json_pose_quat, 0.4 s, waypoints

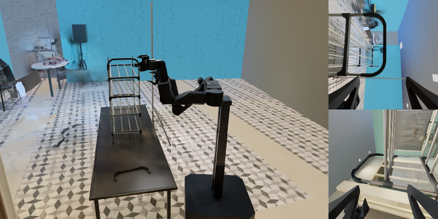R 653 -171 590, 90 36 26, 25 7 -97, 74. L 695 122 766, 73 -68 -1, 1 0 100, 72. Base. Camera 379 2003 1074, 6 -94 -34, -100 -6 0
{"right": {"position": [0.653, -0.171, 0.590], "rotation": [0.651, -0.508, 0.336, -0.452], "gripper": 0.074}, "left": {"position": [0.695, 0.122, 0.766], "rotation": [0.645, 0.652, 0.285, 0.278], "gripper": 0.072}, "base": [0.000, 0.000, 0.000]}

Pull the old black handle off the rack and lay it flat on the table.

{"right": {"position": [0.654, -0.170, 0.590], "rotation": [0.651, -0.509, 0.337, -0.450]}, "left": {"rotation": [0.645, 0.651, 0.283, 0.284]}, "base": [0.017, -0.009, -0.009]}
